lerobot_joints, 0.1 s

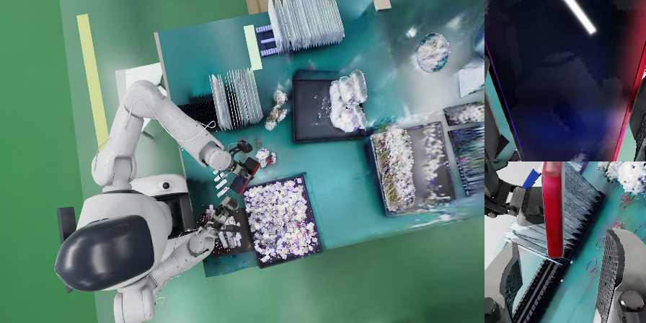R joints -97 -84 65 -112 -33 -12 17, 386 51 148, 69 71 10, 47 -34 -82, 45. L joints -46 -45 52 -115 -109 23 12, 470 154 168, 48 -32 -82, 55 -62 56, 75. Camera 440 71 1373, 2 12 -99, 98 -19 0
{"right_j1.pos": -97.1, "right_j2.pos": -83.8, "right_j3.pos": 65.5, "right_j4.pos": -111.6, "right_j5.pos": -32.8, "right_j6.pos": -12.4, "right_j7.pos": 17.3, "right_grip.pos": 38, "left_j1.pos": -45.6, "left_j2.pos": -44.5, "left_j3.pos": 52.0, "left_j4.pos": -114.6, "left_j5.pos": -109.0, "left_j6.pos": 23.5, "left_j7.pos": 11.7, "left_grip.pos": 62}

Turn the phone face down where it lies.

{"right_j1.pos": -96.9, "right_j2.pos": -84.6, "right_j3.pos": 64.6, "right_j4.pos": -110.4, "right_j5.pos": -33.1, "right_j6.pos": -13.4, "right_j7.pos": 16.5, "right_grip.pos": 37, "left_j1.pos": -45.6, "left_j2.pos": -44.5, "left_j3.pos": 51.9, "left_j4.pos": -114.6, "left_j5.pos": -109.0, "left_j6.pos": 23.4, "left_j7.pos": 11.7, "left_grip.pos": 53}
